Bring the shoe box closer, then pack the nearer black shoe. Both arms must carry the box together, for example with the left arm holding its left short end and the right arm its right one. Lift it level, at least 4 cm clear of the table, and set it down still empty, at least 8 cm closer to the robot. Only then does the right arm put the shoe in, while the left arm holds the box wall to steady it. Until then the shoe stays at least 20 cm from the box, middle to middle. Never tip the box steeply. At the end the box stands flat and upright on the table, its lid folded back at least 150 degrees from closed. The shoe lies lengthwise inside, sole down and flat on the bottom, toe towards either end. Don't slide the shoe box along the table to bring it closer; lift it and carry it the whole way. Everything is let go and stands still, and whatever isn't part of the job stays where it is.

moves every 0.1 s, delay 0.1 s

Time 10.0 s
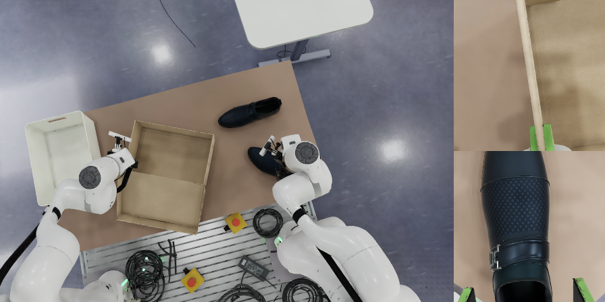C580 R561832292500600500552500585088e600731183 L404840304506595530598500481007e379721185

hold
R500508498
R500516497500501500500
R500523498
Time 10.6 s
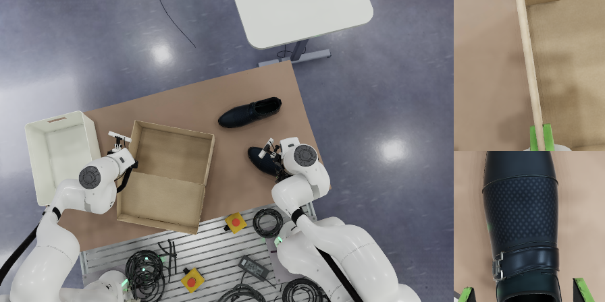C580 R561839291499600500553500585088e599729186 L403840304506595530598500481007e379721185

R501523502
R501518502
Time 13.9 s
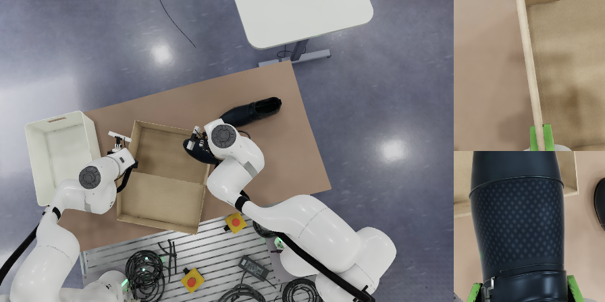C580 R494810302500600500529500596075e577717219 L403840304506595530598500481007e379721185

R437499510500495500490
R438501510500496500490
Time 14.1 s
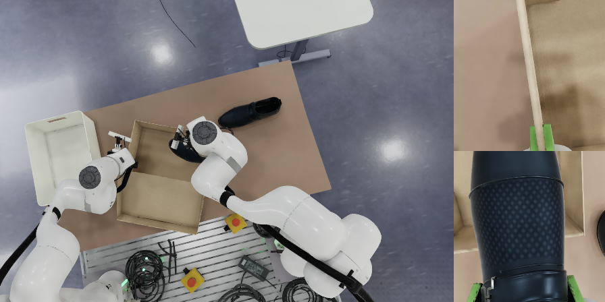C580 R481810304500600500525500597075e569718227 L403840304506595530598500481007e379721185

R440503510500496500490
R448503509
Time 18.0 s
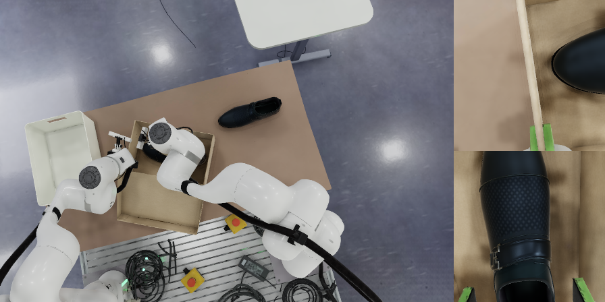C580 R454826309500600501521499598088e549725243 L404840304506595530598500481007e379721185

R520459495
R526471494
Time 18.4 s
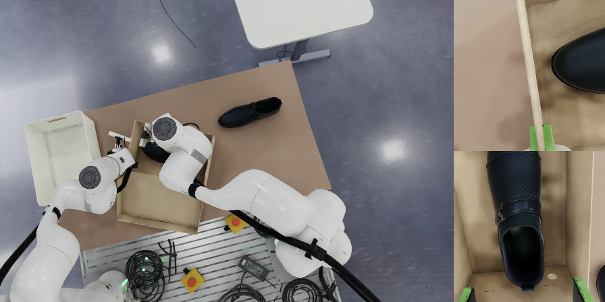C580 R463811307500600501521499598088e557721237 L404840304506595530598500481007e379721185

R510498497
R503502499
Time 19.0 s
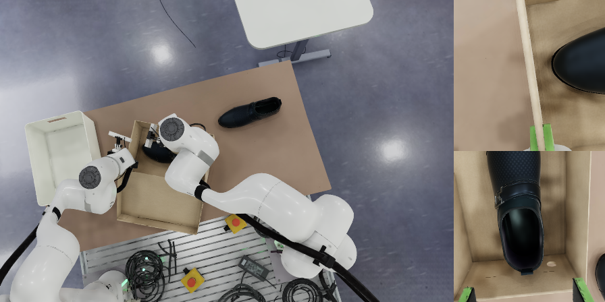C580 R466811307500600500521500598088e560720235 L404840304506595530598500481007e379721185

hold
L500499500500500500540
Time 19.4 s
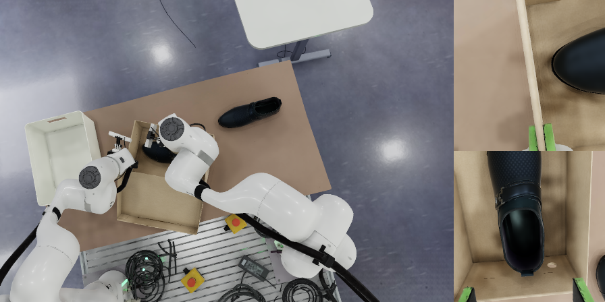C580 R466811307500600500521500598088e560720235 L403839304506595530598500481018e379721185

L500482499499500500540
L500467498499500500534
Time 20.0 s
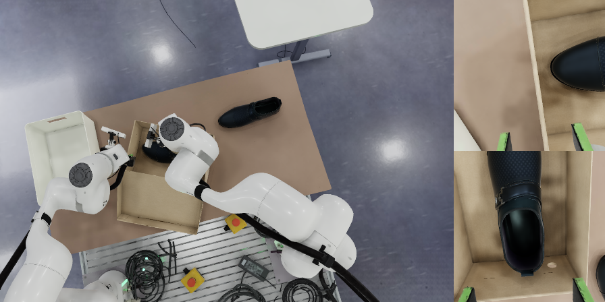C580 R466811307500600500521500598088e560720235 L402820304505595530598501481061e377720175

L491482501
L496492499
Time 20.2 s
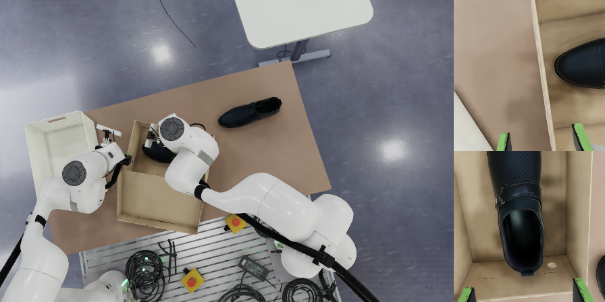C580 R466811307500600500521500598088e560720235 L400816305505595530598501481060e377720173

L499498498
L502501498
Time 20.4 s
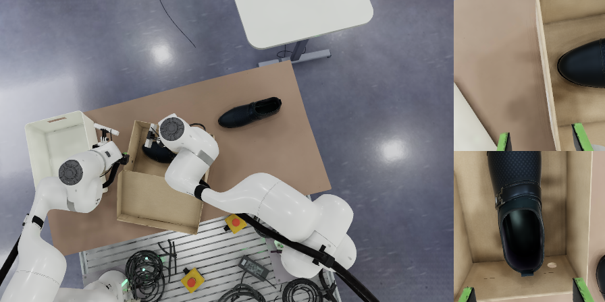C580 R466811307500600500521500598088e560720235 L399816305505595530598501481060e377720173

hold
hold
hold
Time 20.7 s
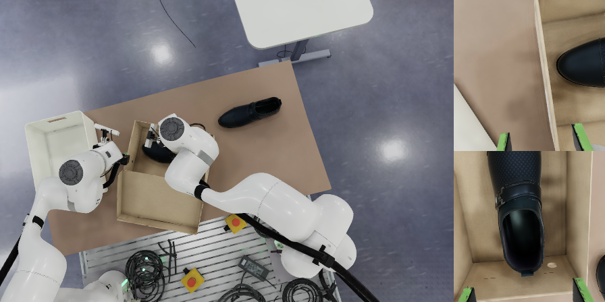C580 R466811307500600500521500598088e559720235 L400816305505595530598500481060e377720173

hold
hold
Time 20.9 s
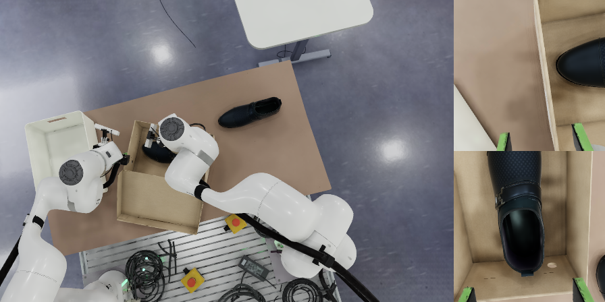C580 R466811307500600500521500598088e559720235 L400816305505595530598500481060e377720173

hold
hold
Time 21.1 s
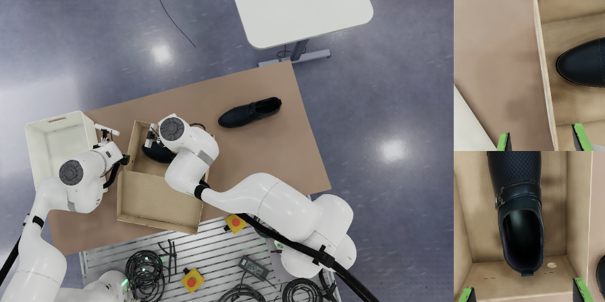C580 R466811307500600500521500598088e559720235 L400816304505595530598500481060e377720173

hold
hold
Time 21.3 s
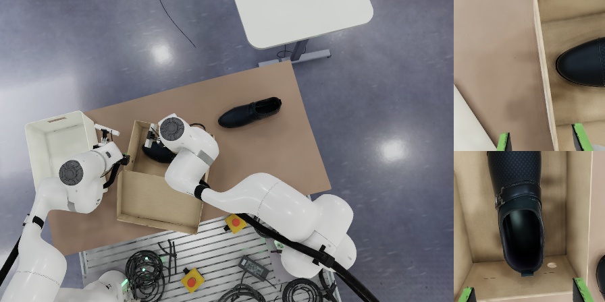C580 R466811307500600500521500598088e559720235 L400816304505595530598500481060e377720173

hold
hold
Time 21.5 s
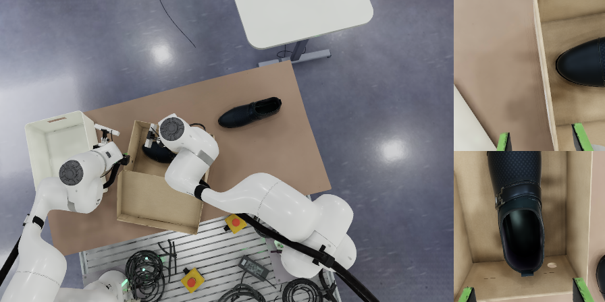C580 R466811307500600500521500598088e559720235 L400816304505595530598500481060e377720173

hold
hold
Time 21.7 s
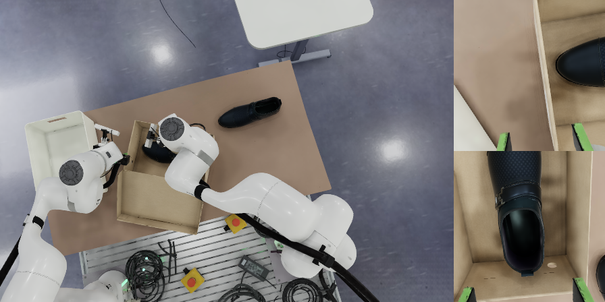C580 R466811307500600500521500598088e559720235 L400816304505595530598500481060e377720173

hold
hold
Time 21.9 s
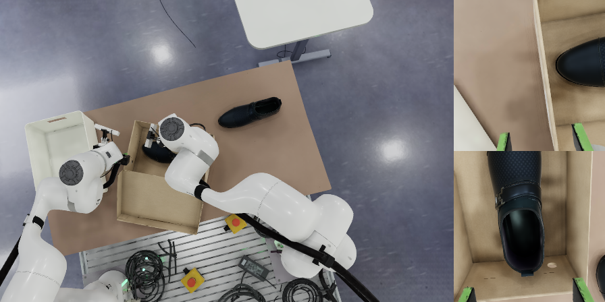C580 R466811307500600500521500598088e559720235 L400816304505595530598500481060e377720173

done
